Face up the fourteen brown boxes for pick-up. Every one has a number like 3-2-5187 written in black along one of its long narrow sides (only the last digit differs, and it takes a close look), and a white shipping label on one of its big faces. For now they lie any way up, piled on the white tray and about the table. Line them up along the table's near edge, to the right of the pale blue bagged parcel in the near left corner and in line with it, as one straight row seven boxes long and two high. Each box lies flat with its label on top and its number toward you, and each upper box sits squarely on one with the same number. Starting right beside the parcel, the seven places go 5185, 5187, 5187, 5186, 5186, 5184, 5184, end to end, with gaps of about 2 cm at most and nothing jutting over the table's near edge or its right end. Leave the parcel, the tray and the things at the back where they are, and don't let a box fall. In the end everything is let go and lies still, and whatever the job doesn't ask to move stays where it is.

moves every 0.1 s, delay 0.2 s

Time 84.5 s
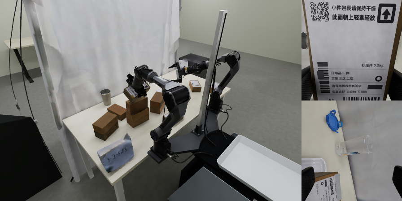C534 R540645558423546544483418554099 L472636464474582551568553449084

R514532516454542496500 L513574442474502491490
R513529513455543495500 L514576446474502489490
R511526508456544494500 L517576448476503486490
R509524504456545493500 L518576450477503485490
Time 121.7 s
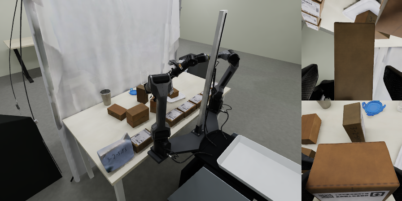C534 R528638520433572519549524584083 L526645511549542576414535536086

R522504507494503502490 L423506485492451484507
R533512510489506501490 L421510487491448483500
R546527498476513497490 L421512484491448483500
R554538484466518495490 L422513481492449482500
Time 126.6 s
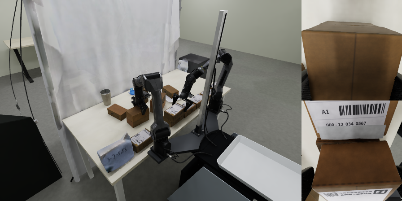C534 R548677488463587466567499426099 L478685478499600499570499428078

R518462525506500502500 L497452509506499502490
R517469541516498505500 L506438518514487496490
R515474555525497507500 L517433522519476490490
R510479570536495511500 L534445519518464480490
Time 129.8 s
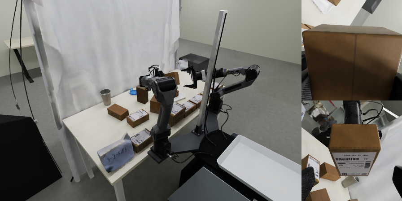C534 R552623495405500468481419555099 L531625499560537571477423560078

R499497502
R499497502
R499497502
R499497501
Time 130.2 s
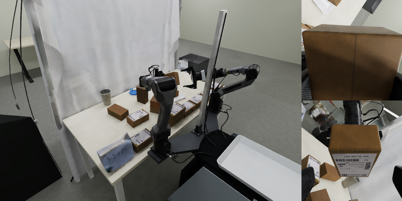C534 R552624495405501469481419556099 L531625499560537571477423560078

R500498501
hold
hold
hold
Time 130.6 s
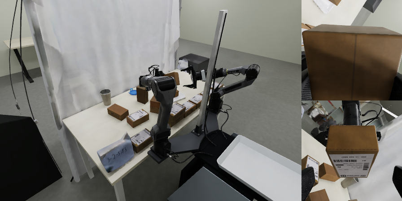C534 R552623496405500469482419556099 L531625499561537570479423560078

hold
R495500500
R490501500499500501500
R480502497
R472502495499502501500
R466501494
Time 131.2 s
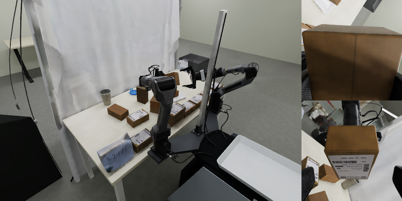C534 R550623495405499468482420557099 L531625499561537570479423560078

R464500493500503501500
R467498493
R472498494
R480499495
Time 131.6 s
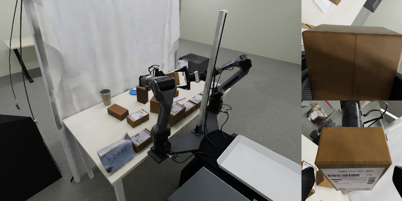C534 R539623492405498468482420558099 L531625499561537570479423560078

R487499496
R494499497501500500471
R498499498501500500471
R500500499501500500484
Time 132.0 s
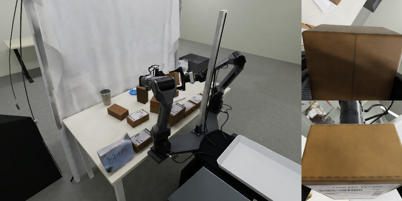C534 R531624491405499470483420558093 L531625499561537570479423560078

R500500499501500500487
R500500499500500500487 L500500500500500500522
R500500499500500500487 L500500500500500500522
L500500500500500500514
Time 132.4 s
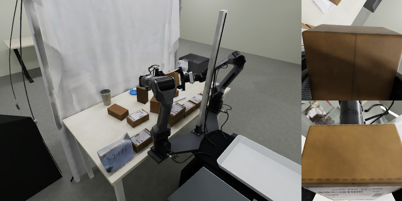C534 R531624491405499470483420558083 L531625499561537570479423560082

R501497499
R501496499 L497500495
R501496499 L495498490499501501500
R501497499 L485493480499500501500
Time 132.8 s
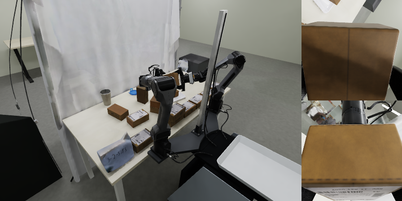C534 R531625491404501470482420558083 L532625499562537569479423560098

R501497499 L476490471498498501500
R507497501500499502490 L456496468493488505500
R512498503500498502490 L441505468488478509500
R522509513503500499490 L434528476476473506500
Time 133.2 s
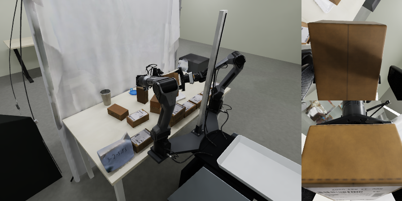C534 R531625491405500470482420558083 L526622493560538570480422559098

R530520521506503496490 L434547483467472502500
R534539537513512488490 L441560491461474498500
R534552548520519482490 L448566495458476497500
R532556559525525478490 L454570498458476497500
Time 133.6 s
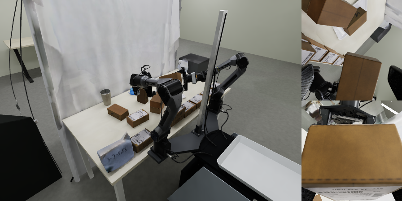C534 R538628497404502473483418555083 L506631487541559569468438572098

R531555565527529476490 L458571499459477499500
R535549569527530474490 L462573500462477502500
R539545571527530473490 L464574501464478505500
R547539571523531471490 L473566503473483506500
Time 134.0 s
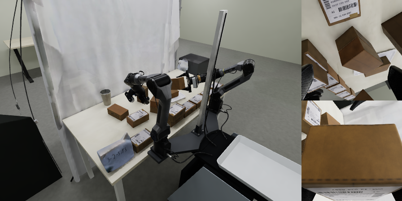C534 R549644517404526504477410537083 L492656486530586542447478582098

R552535569521531469490 L481557504481488506500
R561531564516530467490 L491539503491493504500
R566527560514529464490 L496526503497496503500
R574524552509528461490 L497513502500497502500
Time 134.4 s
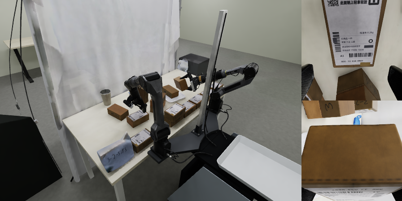C534 R565656540424549542458413525083 L484679485522596517435501576098

R579524544504527458490 L498508499
R584523529496526456490 L499506498
R588519519492527455490 L499505497
R588513507485527454490 L500505497
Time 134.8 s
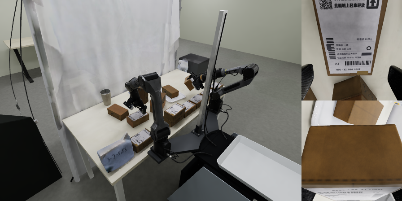C534 R589662556464566566434432533083 L483682486520596517434500575098

R587509497480528454490 L500504498
R573508491480526460490 L499503499
R560509488481524466490
R537510492488515479490 L500498499
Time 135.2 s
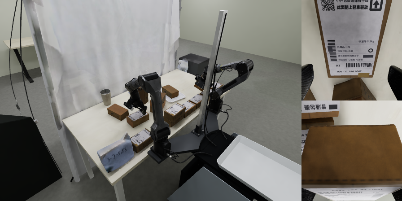C534 R616666558518581556425475561083 L484683486520597517433501574098

R520510497495507488490 L500495499
R512506499499503493490 L500495499
R510502499500502495490 L500496500
R509500499500501495490 L500496500
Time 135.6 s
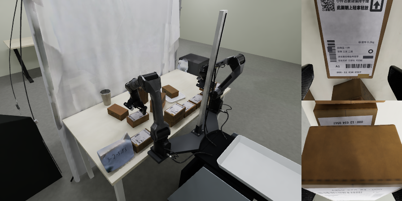C534 R625669555541581541431499572083 L483684486520597517432501573098

R509499499500501495490 L500495500
R510499499500501495490 L500495500
R510499499499501495490 L500495500
R509499499499501495490 L500496500
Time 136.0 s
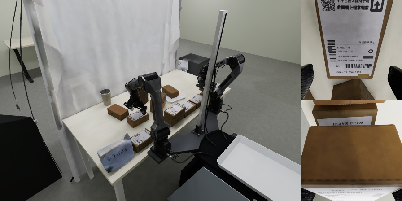C534 R625670555542581541431498573083 L483684486520597517432501573098

R507499499499501496490 L500498500
R505499499
R503500499
R502500499
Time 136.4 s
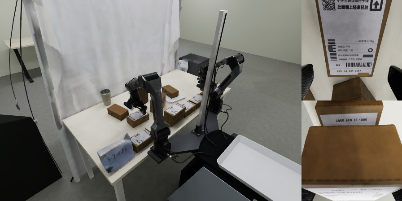C534 R627669555544580541431501573083 L483683486519597517432501573098

hold
hold
hold
hold
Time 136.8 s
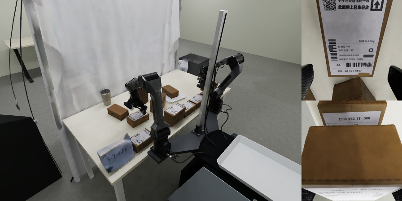C534 R627669555545580540432502573083 L484683486519597517432501573098

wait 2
R500505501 L501505502
R499510502501500500490 L503512504501500500500
R499517503502499500490 L505523506
R498522504503499501490 L506534507
R496519503503499502490 L508538505
R496514503502499502490 L508536504
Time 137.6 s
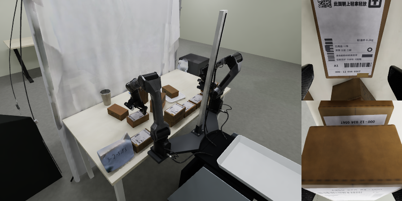C534 R628673555547579540432503574083 L484686487519597518433500574098

R496507502501499502518 L506527503
R496503501501499502518 L504519502
R496502501500499502512 L502512500500499499470
R496503500 L502509498500499499470
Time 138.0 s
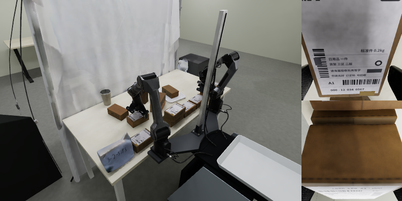C534 R628676556547578542432502573093 L486695489519597518433500574098

R494497497 L502507497500499499483
R492491494500500502500 L502507497499499499485
R487482489 L501499496499499499485
R484474485 L501491496499499499485
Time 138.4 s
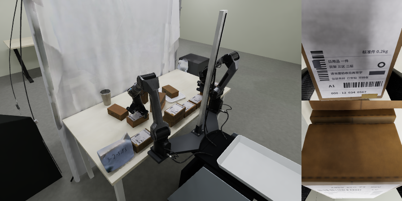C534 R628676555546578542432501573099 L486696490519596518433499574084

R484472483499501502500 L501474495499500500490
R485474482498501503500 L501458494500501501490
R482479485499498507490 L510449479499515505490
R478483488499495510490 L520447464499529508490
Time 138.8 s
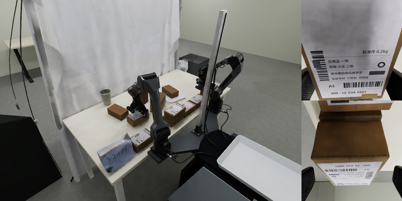C534 R623668552546578543432500573099 L487692489520596518433500574084

R471485491500493515494 L528459451498543510490
R465485493501492518500 L531472444497550510490
R449480493503493526500 L528485445496554510490
R434474492504495533500 L525491448497556510490
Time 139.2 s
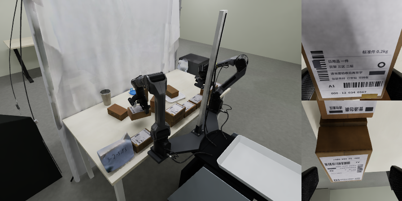C534 R617663549536582545429493570090 L494675477516598513461495592084

R421471492503500538500 L520496453497557509490
R415470492501505540500 L516498457497558508490
R414469492498510540500 L512499462497558507490
R413470491496514540500 L509500465497558507490
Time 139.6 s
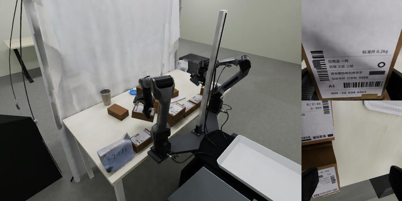C534 R597656547507586551432467566089 L503672458511599501523496597084

R413473492494517539500 L506501470497558506490
R412475492492519538500 L504501474496558506490
R412478492490521537500 L501500479495558505490
R412479491488521537500 L500500482495558505490
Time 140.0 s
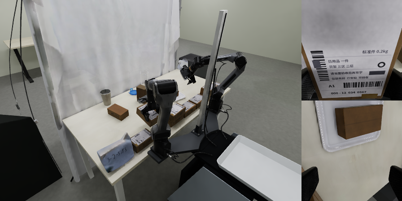C534 R569649545480584550462446575089 L506672445503600494578501563084

R412485488485522536500 L498499487494558505490
R412490486482522535500 L497499490493557505490
R412496483480522534500 L496499495490557504490
R413500481478521533500 L496500499488557504490
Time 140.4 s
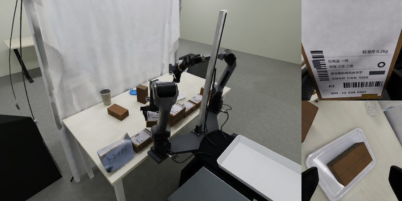C534 R540646542462579547504450587089 L504672439493599491600507501084

R415506479477520532500 L497506500486549503490
R416511477476519531500 L497510502485542502490
R429514483479515524500 L498513503490524502490
R441516488483511519500 L500514504496511501490
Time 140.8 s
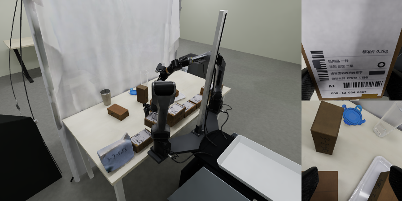C534 R511650536448574542540477589089 L501673437483597485582506443084

R463512496491505511500 L501509504
R479508501495502506500 L502506501500500499490
R489500501498500504500 L501503499
R492495500499500504500 L501503498
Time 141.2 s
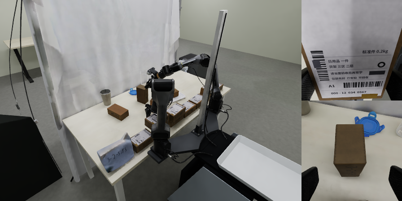C534 R494658533442572538554499584089 L500675439480597483572503431084

R493492499499499504500 L500503498
R493492498499499503500 L500502498
R494492498500499503500 L500502498
R494493498500499503500 L500502498
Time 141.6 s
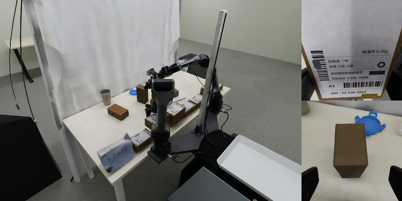C534 R493659534442572538554499584089 L500676439480597483572503431084

R496495498 L500502498
R497496498 L500502499
R498497499
R499498499
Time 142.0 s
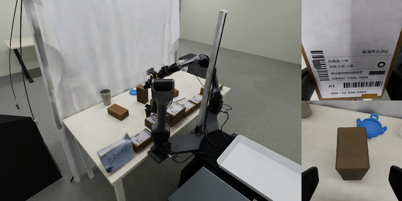C534 R492658533440571538554500584089 L500676438480596482572502431084

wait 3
R496504503 L503503503
R492508505 L506507506
R485516510 L510513510
R481523515500499500500 L513518512501499499490
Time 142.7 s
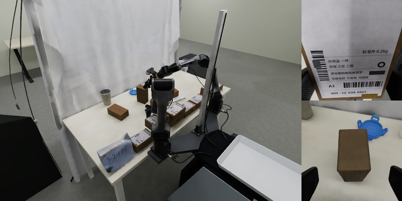C534 R491657533439570538554501584089 L501677438480596482572502431084

R478528518501499499500 L509523510
R477529518501498499500 L504527506502500500490
R480525516 L500529503
R482522513 L499529502
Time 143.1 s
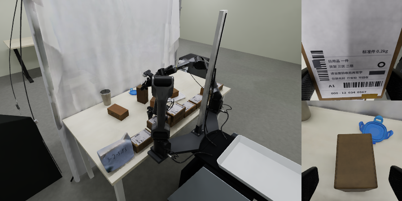C534 R484665538439570537553501585089 L504683441481596482573501431084

R487515509 L499526502
R492511506 L499523502
R496506503500500499460 L499516502
R499504502499500499460 L499510502
